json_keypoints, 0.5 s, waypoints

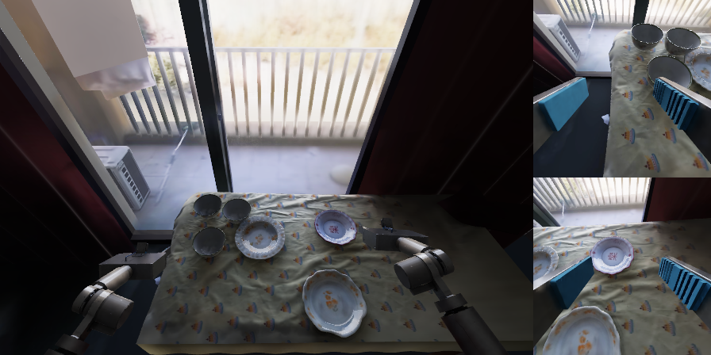R 510 -373 229, 73 0 -68, -3 -100 -4, 74. L 459 368 181, 74 -1 -67, 0 -100 2, 74. Base. Head 0 43. Camera 59 0 899, 73 -1 -68, -1 -100 1
{"right": {"points": [422.2, -373.8, 311.0, 511.4, -326.4, 231.1, 508.2, -420.2, 227.0]}, "left": {"points": [370.5, 369.7, 261.5, 459.2, 321.2, 181.5, 459.3, 415.2, 179.9]}, "base": [0.0, 0.0, 0.000], "head": [0.000, 0.749]}

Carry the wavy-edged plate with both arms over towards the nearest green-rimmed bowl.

{"right": {"points": [422.1, -374.0, 311.0, 511.1, -326.5, 230.9, 508.0, -420.3, 226.8]}, "left": {"points": [370.3, 369.6, 261.3, 458.9, 321.2, 181.2, 459.1, 415.2, 179.8]}, "base": [24.9, -0.2, -0.001]}
